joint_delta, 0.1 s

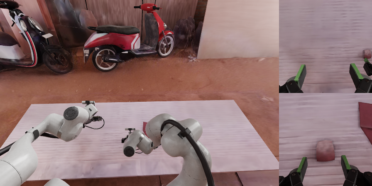R joints 2 23 35 -138 -111 146 137, 446 2 58, 63 0 -78, 1 -100 1, 75. L joints -31 -39 26 -154 33 143 -26, 459 270 340, 47 0 -88, 0 -100 0, 91. Camera -81 -31 1159, 70 -5 -71, -4 -100 2

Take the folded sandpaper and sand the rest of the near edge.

R499534486520459498516501 L500500500500500501500499
